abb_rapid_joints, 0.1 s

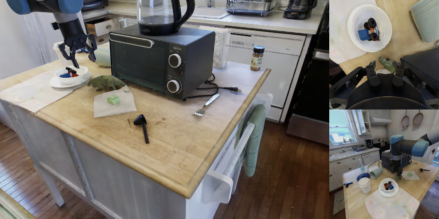R joints -175 -73 110 -131 -98 -65, 543 146 111, 8 -13 -99, 93 -34 12, 58. Camera 10 -547 411, 71 44 -55, 51 -86 -4
MoveAbsJ [-175.2,-73.2,110.1,-131.0,-97.8,-65.2], vmax, fine, tool0;
g_MoveTo 58.3;

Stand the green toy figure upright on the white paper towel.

MoveAbsJ [-176.5,-72.4,111.7,-134.5,-100.0,-87.4], vmax, fine, tool0;
g_MoveTo 58.4;
